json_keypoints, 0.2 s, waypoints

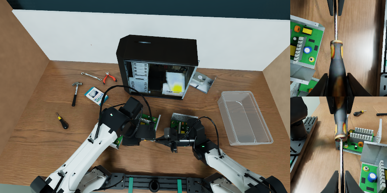R 177 2 159, -2 96 -27, 100 2 -2, 8. L 174 89 206, -1 -32 -95, -100 -2 1, 21. Camera 6 48 870, 50 3 -87, 6 -100 0
{"right": {"points": [179.5, -113.8, 190.6, 162.6, 1.6, 159.0, 190.7, 2.2, 158.4]}, "left": {"points": [174.8, 127.6, 319.7, 153.7, 88.4, 206.4, 194.4, 89.4, 205.8]}}

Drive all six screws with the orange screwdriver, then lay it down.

{"right": {"points": [179.5, -113.8, 190.5, 166.6, 1.7, 158.8, 186.6, 2.0, 158.4]}, "left": {"points": [174.8, 127.5, 319.5, 156.9, 88.4, 206.2, 191.2, 89.2, 205.7]}}
